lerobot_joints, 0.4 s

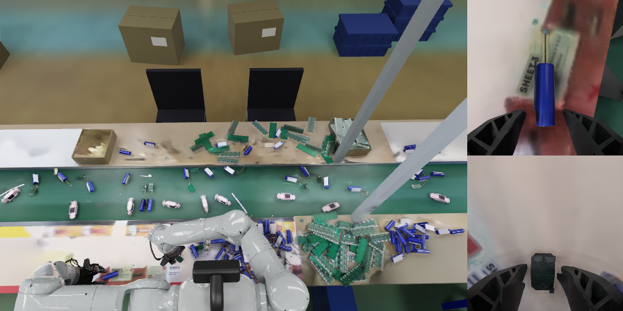R joints -15 -113 -20 -67 158 49 -67, 229 203 13, -5 -7 -100, 80 -59 0, 36. L joints -90 -17 158 -81 -38 -38 -36, 152 524 16, 13 -40 -91, -95 -30 0, 39. Camera -89 -37 1340, 55 -2 -83, -2 -100 1
{"right_j1.pos": -15.2, "right_j2.pos": -113.3, "right_j3.pos": -20.0, "right_j4.pos": -67.1, "right_j5.pos": 158.2, "right_j6.pos": 49.4, "right_j7.pos": -67.4, "right_grip.pos": 45, "left_j1.pos": -90.0, "left_j2.pos": -17.2, "left_j3.pos": 157.9, "left_j4.pos": -80.9, "left_j5.pos": -38.3, "left_j6.pos": -38.1, "left_j7.pos": -35.7, "left_grip.pos": 50}

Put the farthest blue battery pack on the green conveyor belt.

{"right_j1.pos": -15.5, "right_j2.pos": -113.3, "right_j3.pos": -20.3, "right_j4.pos": -66.9, "right_j5.pos": 157.7, "right_j6.pos": 49.4, "right_j7.pos": -66.9, "right_grip.pos": 46, "left_j1.pos": -90.0, "left_j2.pos": -17.3, "left_j3.pos": 157.8, "left_j4.pos": -81.2, "left_j5.pos": -38.1, "left_j6.pos": -37.9, "left_j7.pos": -35.4, "left_grip.pos": 0}
